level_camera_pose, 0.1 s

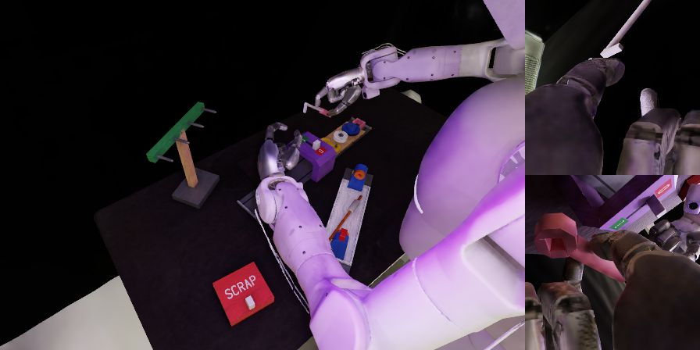R 196 582 777, -38 79 -48, 76 -4 -65, 13, tips -52 -85 193, -47 -102 193, -28 -77 100, -9 -79 93, 10 -87 83. L 74 528 625, 59 -7 80, -79 11 60, 26, tips -49 79 196, -48 113 196, -23 75 103, -3 77 97, 16 85 87. Camera 703, 0 75 66, 100 1 0
R549645444462579452576496435013t500500500i500500500m500500500r500500500l500500500 L518632406559493580421511560026t500500500i500500500m500500500r500500500l500500500

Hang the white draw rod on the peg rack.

R536639429453559434578492438000
